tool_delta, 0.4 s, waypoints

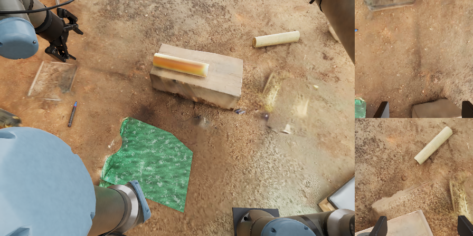R 355 363 576, 6 90 43, 81 20 -54, 88. L -356 487 502, 9 93 35, 25 -36 90, 87. Camera 834, -2 91 42, 100 2 0

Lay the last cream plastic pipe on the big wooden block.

R602495688495499542501 L500500500500500500501
